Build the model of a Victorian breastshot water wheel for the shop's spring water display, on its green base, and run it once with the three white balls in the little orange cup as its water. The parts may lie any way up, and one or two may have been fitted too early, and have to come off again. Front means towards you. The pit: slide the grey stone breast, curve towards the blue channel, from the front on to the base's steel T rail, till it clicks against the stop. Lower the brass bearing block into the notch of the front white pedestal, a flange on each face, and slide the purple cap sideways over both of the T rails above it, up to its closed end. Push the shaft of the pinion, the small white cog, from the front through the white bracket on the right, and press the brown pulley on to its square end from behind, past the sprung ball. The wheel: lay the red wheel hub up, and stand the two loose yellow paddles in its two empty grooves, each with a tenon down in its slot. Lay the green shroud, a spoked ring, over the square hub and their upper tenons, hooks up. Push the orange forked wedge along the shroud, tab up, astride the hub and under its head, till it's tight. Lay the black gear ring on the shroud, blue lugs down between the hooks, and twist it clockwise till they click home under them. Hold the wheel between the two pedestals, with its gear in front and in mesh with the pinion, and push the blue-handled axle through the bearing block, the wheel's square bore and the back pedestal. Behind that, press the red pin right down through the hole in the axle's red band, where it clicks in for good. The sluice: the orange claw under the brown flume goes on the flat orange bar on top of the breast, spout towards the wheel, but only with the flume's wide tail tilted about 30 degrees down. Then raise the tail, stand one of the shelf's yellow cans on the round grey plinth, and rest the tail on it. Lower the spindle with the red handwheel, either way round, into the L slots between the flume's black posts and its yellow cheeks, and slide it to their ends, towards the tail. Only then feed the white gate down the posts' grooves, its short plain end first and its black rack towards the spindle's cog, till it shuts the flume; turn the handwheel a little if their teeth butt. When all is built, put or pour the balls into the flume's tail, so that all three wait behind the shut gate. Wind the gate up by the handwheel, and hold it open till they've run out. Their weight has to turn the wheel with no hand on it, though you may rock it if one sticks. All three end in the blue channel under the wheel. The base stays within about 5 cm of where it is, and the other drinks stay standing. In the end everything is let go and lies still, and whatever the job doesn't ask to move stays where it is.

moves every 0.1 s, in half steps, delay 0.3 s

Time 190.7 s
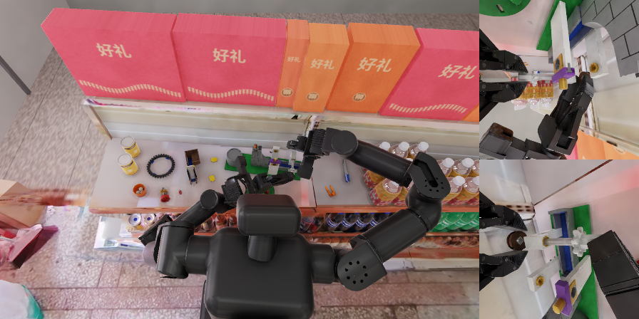C559 R562749418486584553404475515036e631677328 L557749381591523535526403497016e429760314

L502500506
L502500506
L502500506
L502500506
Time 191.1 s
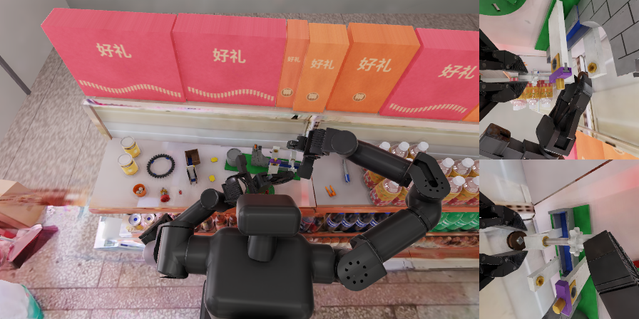C559 R562749418486584553404475515036e631677328 L557749382591523535526403497016e430760315

L502500506
L500500507
L500500507
L502500506
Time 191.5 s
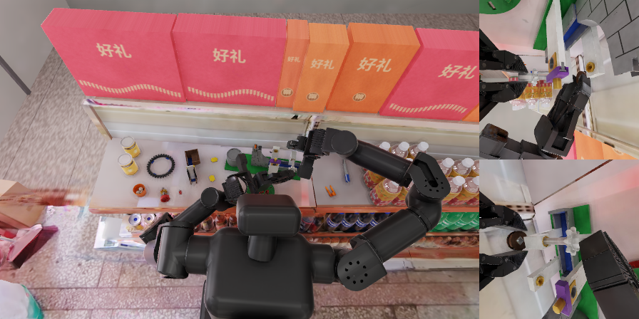C559 R562749418486584553404475515036e631677328 L557749383591523535526403497016e430760316

L502500506
L502500506
L502500506
L502500506
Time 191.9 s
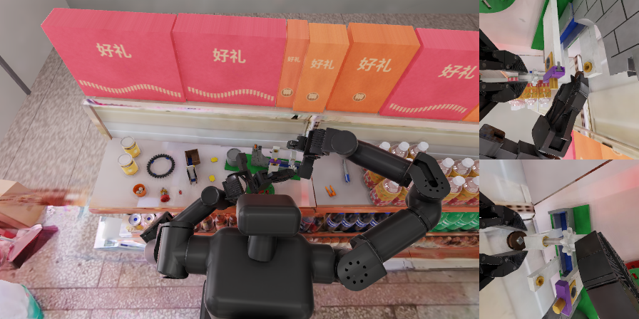C559 R562749418486584553404475515036e631677328 L557749384591523535526403497016e431760317

L502500506
L500500504
L500500504
L502500506
